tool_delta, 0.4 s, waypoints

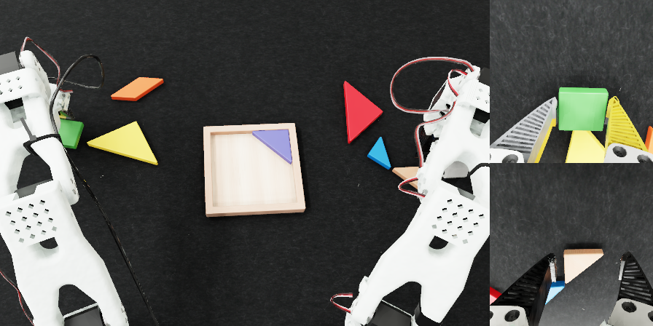R 241 513 240, -3 100 -3, 9 -3 -100, 41. L -212 505 282, -3 100 6, 16 -6 99, 32. Camera 540, 3 90 43, 100 -3 0

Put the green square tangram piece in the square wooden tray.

R500500500500500500499 L364534480498497532498
